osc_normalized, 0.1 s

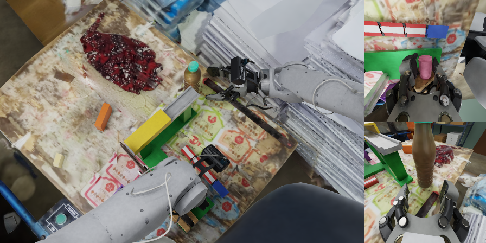R 497 -315 50, 67 72 -17, 73 -68 0, 80. L 274 -84 42, -9 -18 -98, -99 -8 10, 32. Camera 205 23 998, 25 -21 -95, -64 -77 0

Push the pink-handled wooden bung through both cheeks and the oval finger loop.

[0.000, 0.000, 0.000, 0.000, 0.000, 0.000, -0.33, 0.003, -0.020, 0.003, -0.017, -0.001, 0.006, 1.00]
